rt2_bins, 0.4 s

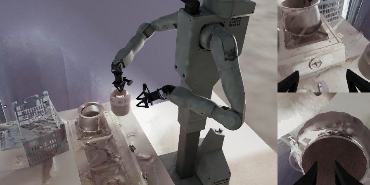R 465 -286 196, -12 0 -99, 70 71 -9, 25. L 429 15 286, 85 -31 -42, -34 -94 0, 69. Base. Head 0 54. Camera 898 1448 1393, -26 -78 -56, -95 31 0

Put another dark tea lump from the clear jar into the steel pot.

0 128 128 117 115 128 149 184 128 128 128 128 128 128 60 128 128 128 128 128
